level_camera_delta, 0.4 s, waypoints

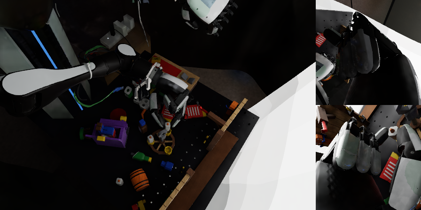R 29 602 261, 0 78 -63, -100 6 7, 15, tips 39 91 68, 39 51 73, 24 75 5, 40 72 -8, 55 71 -20. L 131 452 503, -2 100 0, 81 1 -59, 22, tips 19 -96 80, 18 -47 81, 14 -73 18, 31 -74 7, 48 -74 -3. Camera 665, 0 88 48, 100 0 0

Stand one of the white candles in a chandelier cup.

R503505499501501499485t500500500i500500500 L500500500500500500506t500501500i500499500
